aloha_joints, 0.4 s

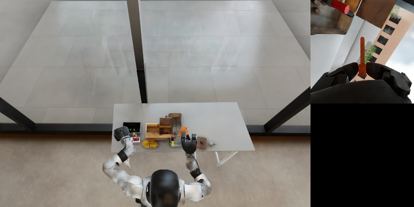R joints -9 -31 32 -10 -76 37 -50, 335 -135 198, 96 5 -26, 21 46 86, 10, tips -18 91 121, -16 109 113, -53 60 56. L joints -40 60 -59 -11 41 74 -31, 324 271 96, -1 25 -97, 97 23 5, 13, tips 1 72 126, 0 91 128, 42 40 59. Camera -97 22 1204, 53 4 -85, 5 -100 -1
[-0.703, 1.049, -1.024, -0.196, 0.719, 1.287, -0.541, 0.13, 0.001, 0.072, 0.126, 0.000, 0.091, 0.128, 0.042, 0.040, 0.059, -0.151, -0.539, 0.558, -0.180, -1.330, 0.650, -0.866, 0.11, -0.018, 0.091, 0.121, -0.016, 0.109, 0.113, -0.053, 0.060, 0.056]

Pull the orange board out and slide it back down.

[-0.771, 0.992, -1.152, -0.121, 0.784, 1.325, -0.604, 0.00, 0.001, 0.073, 0.125, 0.000, 0.092, 0.129, 0.042, 0.040, 0.058, -0.151, -0.539, 0.558, -0.180, -1.330, 0.650, -0.866, 0.00, -0.018, 0.091, 0.121, -0.016, 0.109, 0.113, -0.053, 0.060, 0.056]
